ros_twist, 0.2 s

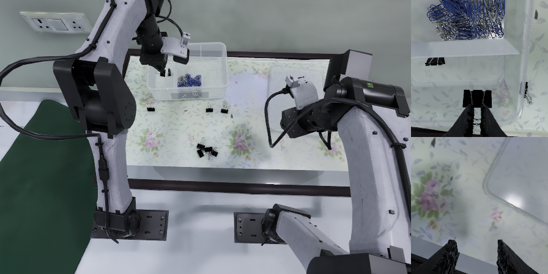R 256 -225 162, 32 11 -94, 34 -94 0, 34. L 451 137 133, 4 -4 -100, -100 1 -4, 9. Camera 6 -13 662, 38 1 -93, 3 -100 0

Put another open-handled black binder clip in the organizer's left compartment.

right_twist: {linear: {x: 0.000, y: 0.000, z: 0.000}, angular: {x: 0.00, y: 0.00, z: 0.00}}
right_gripper: {position: 0.034}
left_twist: {linear: {x: 0.036, y: 0.020, z: -0.071}, angular: {x: -0.02, y: -0.06, z: 0.12}}
left_gripper: {position: 0.003}
